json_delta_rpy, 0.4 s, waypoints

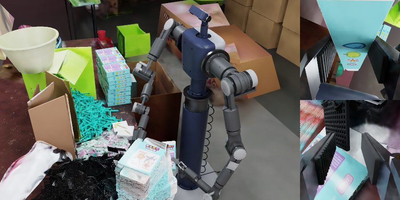R 546 261 41, 55 69 -47, 48 -72 -50, 32. L 245 216 -101, 36 -93 8, 34 21 92, 35. Camera 869 1473 1329, -28 -78 -56, -94 34 0

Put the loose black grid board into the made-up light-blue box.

{"right": {"position": {"x": 10.4, "y": 14.1, "z": -6.7}, "rotation": {"roll": 0.0, "pitch": -0.9, "yaw": 0.6}, "grip": 0.45}, "left": {"position": {"x": 1.7, "y": -0.4, "z": 2.1}, "rotation": {"roll": -0.1, "pitch": 0.2, "yaw": 0.1}, "grip": 0.43}}
